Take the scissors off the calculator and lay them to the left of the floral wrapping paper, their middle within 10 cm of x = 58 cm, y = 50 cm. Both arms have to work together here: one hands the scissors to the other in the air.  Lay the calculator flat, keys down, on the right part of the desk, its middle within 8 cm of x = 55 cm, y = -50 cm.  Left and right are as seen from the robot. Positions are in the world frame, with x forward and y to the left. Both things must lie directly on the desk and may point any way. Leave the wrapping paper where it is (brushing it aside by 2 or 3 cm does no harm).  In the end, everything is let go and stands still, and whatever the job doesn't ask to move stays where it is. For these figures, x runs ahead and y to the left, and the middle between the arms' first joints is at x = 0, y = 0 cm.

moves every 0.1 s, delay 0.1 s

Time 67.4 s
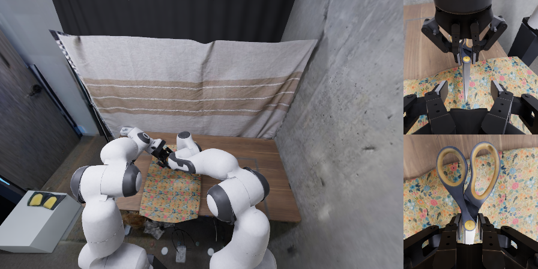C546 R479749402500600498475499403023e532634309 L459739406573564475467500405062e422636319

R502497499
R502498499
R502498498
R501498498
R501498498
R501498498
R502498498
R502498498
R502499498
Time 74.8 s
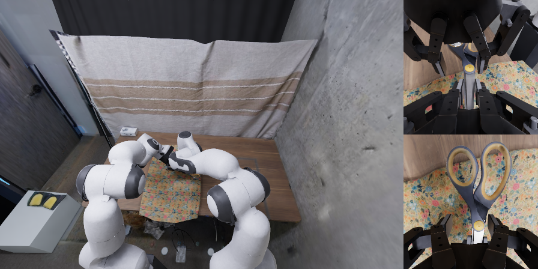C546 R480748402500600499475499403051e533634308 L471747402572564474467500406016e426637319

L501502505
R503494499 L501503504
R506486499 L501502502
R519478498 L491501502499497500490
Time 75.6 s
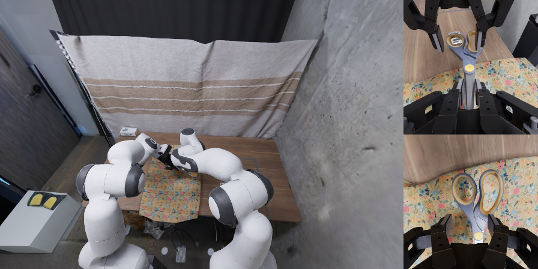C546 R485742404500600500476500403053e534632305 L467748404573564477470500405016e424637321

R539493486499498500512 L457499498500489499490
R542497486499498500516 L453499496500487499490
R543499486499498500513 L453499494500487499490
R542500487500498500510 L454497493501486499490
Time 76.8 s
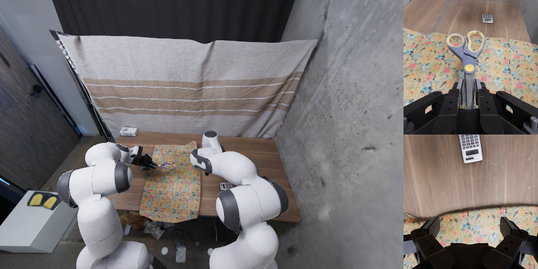C546 R519747401502600498487498401085e540628299 L422751410577564507512497401016e412636318

R536512490502498501500 L456503495503486500490
R535513490501498501500 L456505496503486501490
R534514491501498501500 L455508497502486501490
R533515492501497501500 L456510498502486501490
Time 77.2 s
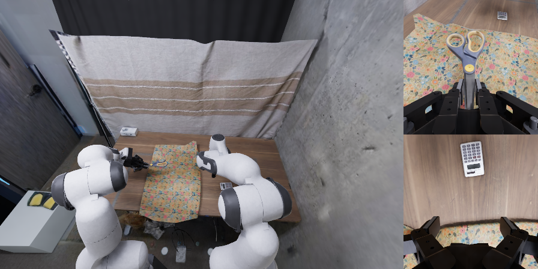C546 R528751400501600498490498401085e542628299 L409752410576563518524498403016e409636318

R532518493501497501500 L456513499502486501490
R531521494501497501500 L455514499502486501490
R531523495 L455515500502486502490
R530526495501498501500 L455516501501486502490
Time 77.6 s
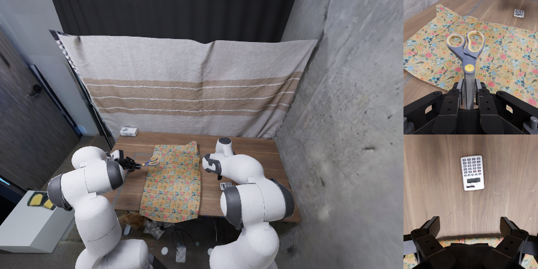C546 R538756398501600498494498400085e544629300 L394755411572563530540498409016e405638319

R529528496501497501500 L454517503501486502490
R528529496501497501500 L454517504501486502490
R526531497501497501500 L454520505502486502490
R525532497501497500500 L455522505502487502490
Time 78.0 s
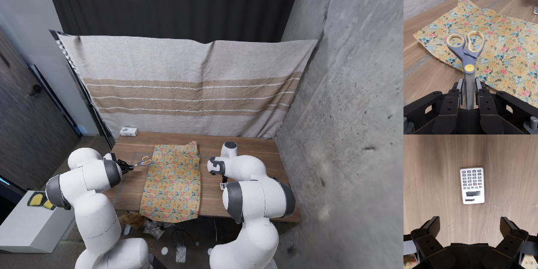C546 R545764397500600498497498400085e547631304 L380760411566563541554498416016e401640321

R524532497501497500500 L455524505501487502490
R522534497501497500500 L457528505501489502490
R520535498501497500500 L459531505501491502490
R518536498501497499500 L460534505501493502490
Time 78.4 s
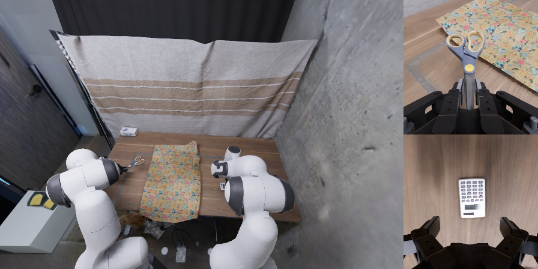C546 R550772397500600498500498400085e549633308 L369766412561562548563498423016e397644325

R515537499501497499500 L466538504501496502490
R512535499501497499500 L474538505501498502490
R510531499 L481534505
R509526500 L487529506
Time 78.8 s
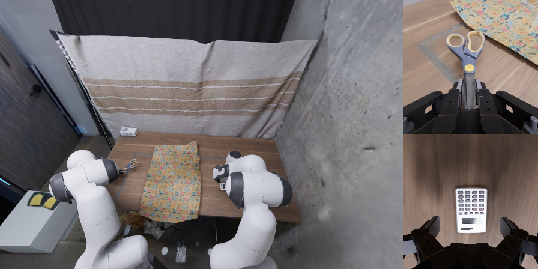C546 R553783396500600498503498400085e551637315 L359776413558563551568498426016e392651330

R508519502 L491519505
R507515503 L494515504
R506512504 L496511504
R506511504501499500500 L498509503
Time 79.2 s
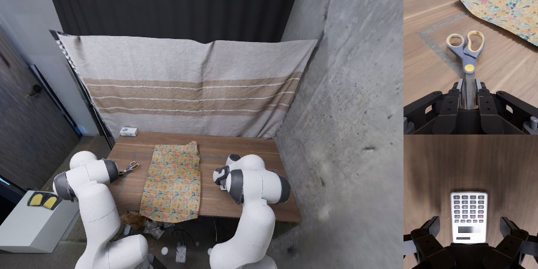C546 R554789395500600498504498400085e552640318 L356784413558564551568498427016e389657334

R506511504 L499509502
R506511504 L499508502
R506510504 L499507501
R506507504 L499506501
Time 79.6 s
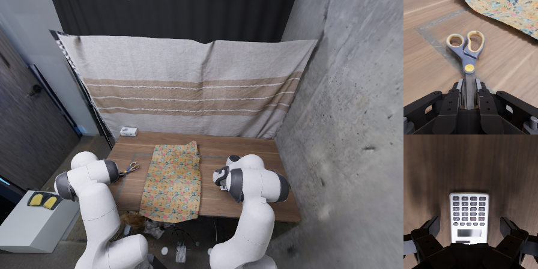C546 R554791395500600498505498400085e552641320 L356787414558564551568498426016e388660335

R506505504 L499506501
R506503504 L499504501
R507502504 L499501501
R507501504 L499499502
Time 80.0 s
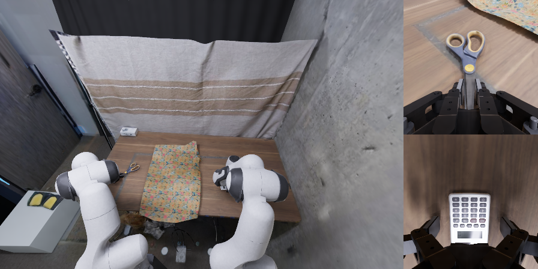C546 R554792395500600498505498400085e553642321 L356789414558564551568498426016e388661336

R506502503 L499499502
R505502503 L499499501
R503502501 L500499501
R502501501
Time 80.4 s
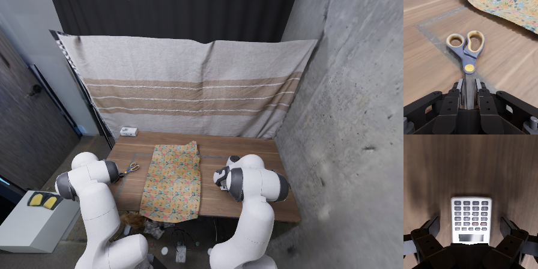C546 R555793396500600499505499400085e553642321 L356789414558563551567498426016e387661336

hold
hold
hold
hold
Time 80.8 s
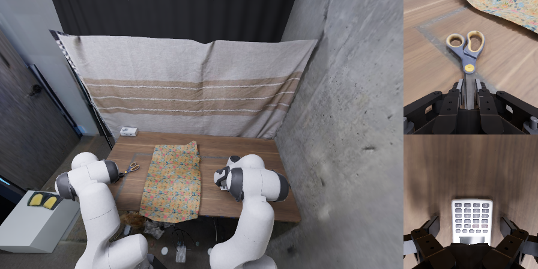C546 R556793396500600499505499400085e553643322 L356789414558563552567499426016e387661336

hold
R499499499500500500460 L501500499500500500531
R499499499500500500460 L501500499500500500531
R499499499500500500460 L501500499500500500531
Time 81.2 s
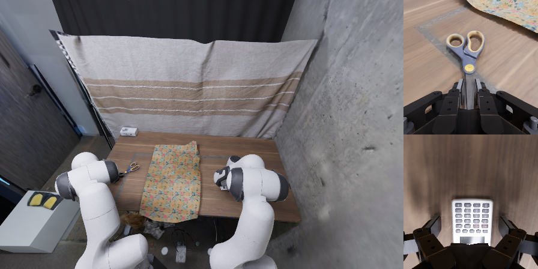C546 R556793396500600499505499400072e553643322 L356789414558563552567500426025e387661336

R499499499500500500460 L501500499500500500522
R499500498500500500460 L500500499500500500513
R499502494499500500460
R499502494499500500460
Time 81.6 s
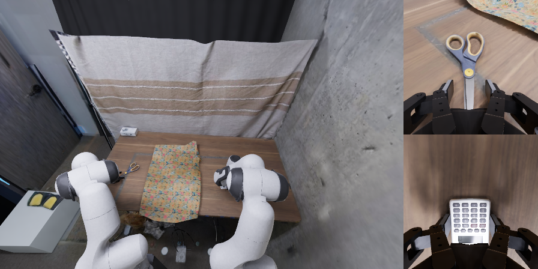C546 R556792397500600500505500400053e553643322 L355789414558563552567500426047e387661336

R499502494499500500460
R499502494
R499502494
R499502494
R500502495
R500502495
R500502495
R500502496
R500502496
R500502496
R500502496
R500502496
R500502496
R500502496
R500502496
R500502496
R500502496
R500502496
R500502496
R499497496 L503488499
R499492496 L504477499499500499500
R499485496 L511464497496500496500
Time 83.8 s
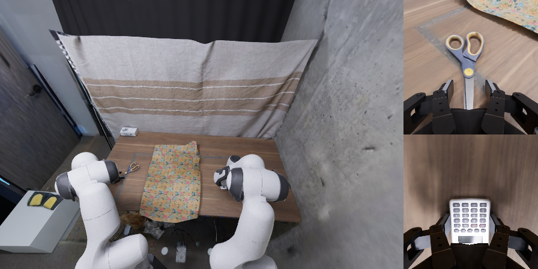C546 R556792397500600500505500400053e553642321 L356788414558563552567500426047e388660335

R498479497 L518455495493500494500
R498472500 L523451492490500492500
R498473503 L519463492491499494500
R497470505501499500490 L524468490490499493500
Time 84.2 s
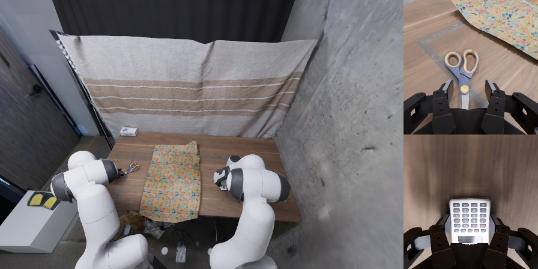C546 R555790395500600498505498400053e553641320 L359777415561561551567495426047e390655332

R497468505 L530471487488499491500
R496466505 L536470485486499490500
R497470505 L528476488488499492500
R496470505 L530477488488499492500
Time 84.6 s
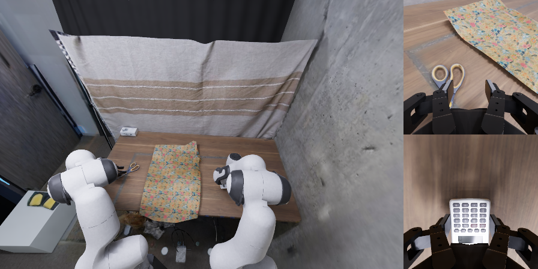C546 R555785395501600498506498400053e552638316 L367768413566559546566483427047e393649328

R495470504501499501490 L534478487488499492500
R494468504 L539477485486499490500
R494472504 L531482487488500493500
R493470505 L533482487488499493500
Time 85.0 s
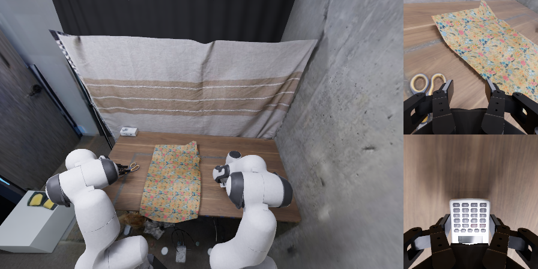C546 R554780395502600498508498400053e551636313 L379761411572557541564470430047e397644324

R492470504501499502490 L536482487488499492500
R491468505 L542481486487499490500
R492472505 L534486488489500493500
R492471505 L535487488488500493500
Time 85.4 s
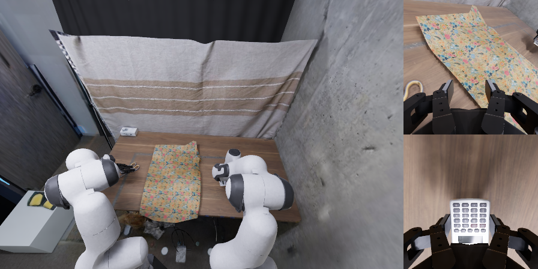C546 R552776396502600498509498400053e550634310 L388757409576554537562460432047e399641321

R490470505 L538487488487499492500
R489468505501499501490 L543486487486499491500
R490472506 L534488489489499493500
R489471506 L535489489489499493500
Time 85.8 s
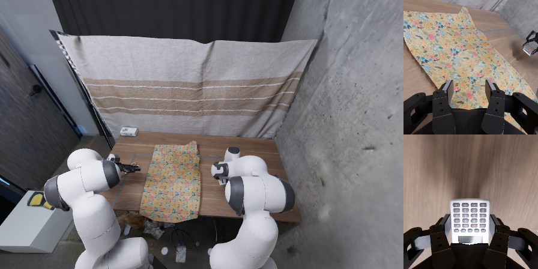C546 R550771396502600498510498401053e549632307 L401754406581549532557448437047e402638319

R487471507 L537488489488499492500
R485470507 L543488490487499491500
R486473507 L534490492489499493500
R485472508502500502490 L535490493489498492500
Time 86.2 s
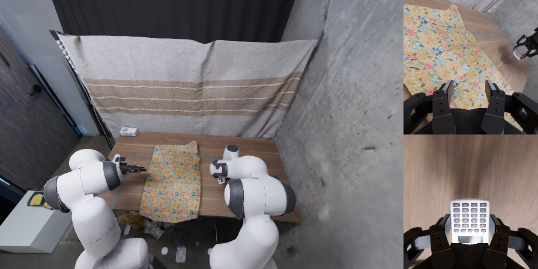C546 R548767396502600498511498401053e548631304 L412751403585546527552438442047e405636317

R484471509 L538490494489497491500
R483470509 L543489494488497490500
R485473509 L534492495490497493500
R484473509501500502490 L536492495489498492500
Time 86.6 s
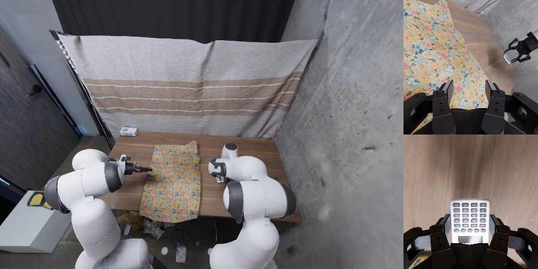C546 R545763396502600499512498401053e546630302 L424749401588540524547429447047e407635315

R482472509 L538491495488497491500
R480471510 L543491494487497490500
R483474510 L533493496489498493500
R482474510 L535494496489498492500
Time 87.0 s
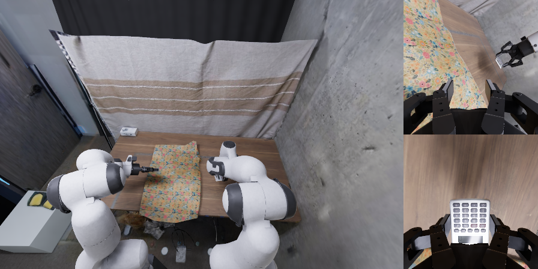C546 R542759397502600498514498401053e545629300 L435747400591535521541421454047e409634315

R480474509501501502490 L537493496489498491500
R478473509 L543493496488497490500
R481475509 L534495496489498493500
R480475509 L536495496489498492500
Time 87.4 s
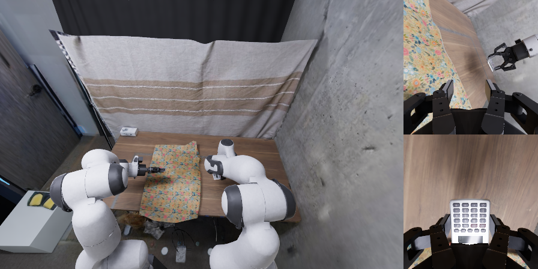C546 R538756398502600499516498401053e544629299 L447746398594528519534414462047e411634315

R479475509 L538495497488498491500
R476475509501502502490 L543494497487498490500
R479477509 L534497498489499493500
R478477509 L535498498489499492500
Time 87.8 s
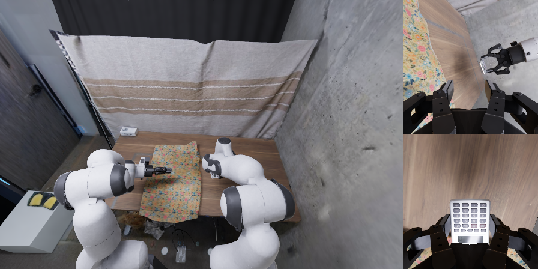C546 R534753398502600499517498401053e543628298 L458744397596522518526409469047e414634316

R478477509 L537499499488498491500
R476477509501502502490 L543500500487498490500
R479478508 L534502500489499492500
R477479508 L536504501489499492500
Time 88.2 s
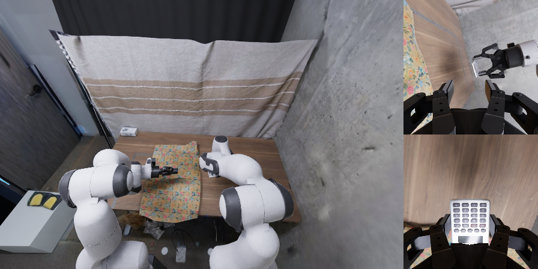C546 R530751399502600499517499402053e543628298 L470743396597515517519405477047e416635317

R476480508500502502490 L538503502488499491500
R474480509 L543503502486499489500
R478481509 L534504502488500491500
R480483509501502502490 L535505503489500492500
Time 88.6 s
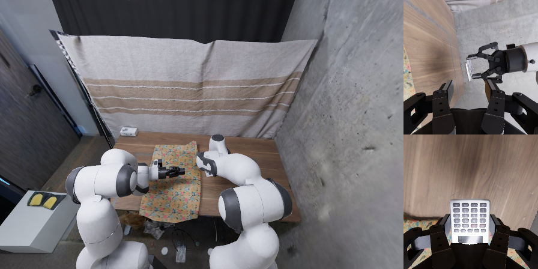C546 R525750400502600499518498402053e542628298 L481743395598508517511402485047e419636319

R483485509 L533505506490500492500
R485486509 L533504508490500492500
R485487509 L531505509490500493500
R486487509 L527505510491500494500
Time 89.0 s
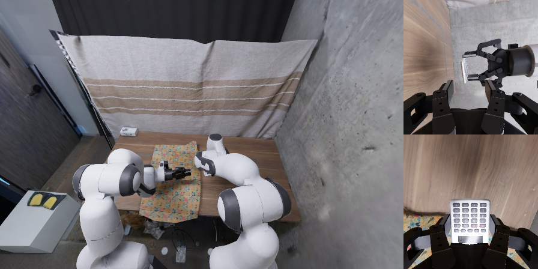C546 R523749400502600499518499402053e541628298 L489743394598504518505401491047e421638322

R488487509 L522505510493500495500
R489488509 L518505510494500496500
R490488509 L515505510495501497500
R491488508 L514504510495501498500
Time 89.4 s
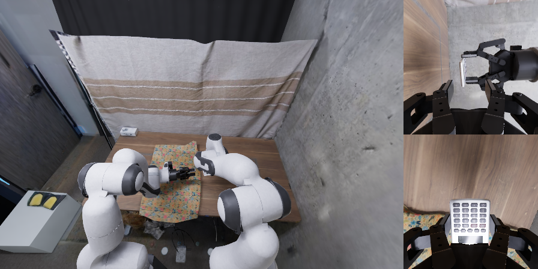C546 R522749400502600499518499402053e541628298 L496743395598501518501400495047e423640324

R491488508 L514504510495501498500
R491490507 L514504509495501498500
R494493505 L514505509496501498500
R497497503 L511506508496500499500
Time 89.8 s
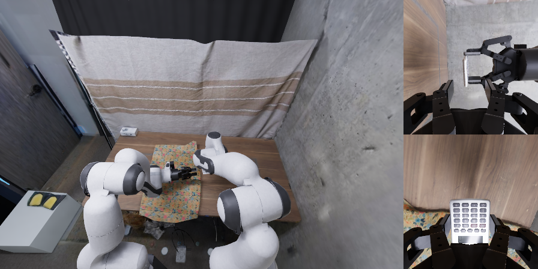C546 R520746402501600500517500401053e541628298 L498743395598499518500400496047e423640325

L508506508496500499500
R500502500 L505506508496500500500
R501503500 L504505508496501500500
R501502500 L504505508496501500500
